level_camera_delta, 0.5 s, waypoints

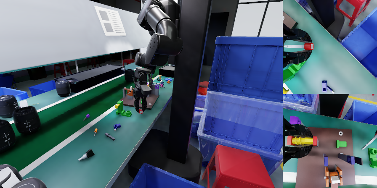R 64 421 1199, 7 96 -28, -94 16 31, 24. L -4 465 847, 1 100 2, -95 1 -33, 26. Camera 533, 0 38 92, 100 0 0

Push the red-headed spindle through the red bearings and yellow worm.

R499499501500500500476 L501527498500500500474
